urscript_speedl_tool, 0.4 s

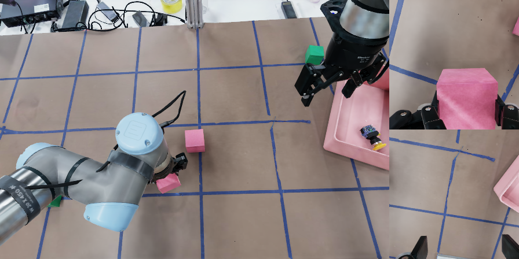R 249 468 274, 2 99 -16, 98 2 21, 87. L -120 694 169, 0 100 -1, 92 1 39, 57. Camera 794, -5 91 41, 100 5 0

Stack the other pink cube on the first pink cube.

speedl(in_tool([0.000, 0.000, 0.000, 0.00, 0.00, 0.00]), a=5) # right
rq_move(0) # right
speedl(in_tool([0.094, 0.119, -0.029, 0.00, 0.00, 0.31]), a=5) # left
rq_move(204) # left
